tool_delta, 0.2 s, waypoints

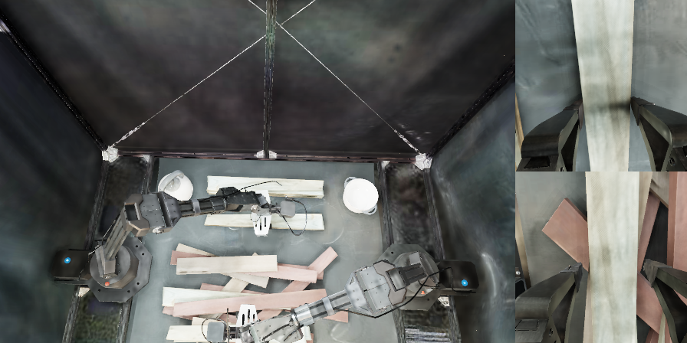R -48 1190 7, -25 97 0, 1 1 100, 62. L 30 1237 366, 24 97 0, -2 0 -100, 47. Camera 1251, 0 91 41, 100 0 0

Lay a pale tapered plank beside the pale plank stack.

R500500500500501501473 L500500500500500500515
